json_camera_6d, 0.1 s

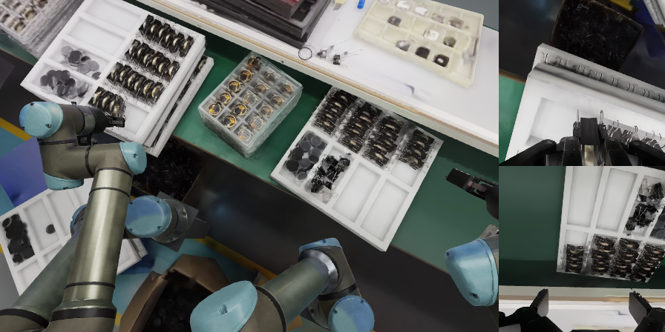R 473 37 589, 21 -20 96, -90 -42 11, 88. L -427 -144 887, 4 -16 99, -100 -8 2, 21. Camera 1000, 0 -26 -97
{"right": {"position": [0.473, 0.037, 0.589], "rotation": [-0.375, 0.887, 0.270, -0.904, -0.415, 0.106], "gripper": 0.088}, "left": {"position": [-0.427, -0.144, 0.887], "rotation": [-0.079, 0.984, 0.158, -0.996, -0.084, 0.024], "gripper": 0.021}}

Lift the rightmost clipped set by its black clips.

{"right": {"position": [0.473, 0.037, 0.589], "rotation": [-0.375, 0.887, 0.270, -0.904, -0.415, 0.106], "gripper": 0.088}, "left": {"position": [-0.427, -0.156, 0.845], "rotation": [-0.080, 0.983, 0.163, -0.996, -0.084, 0.023], "gripper": 0.000}}
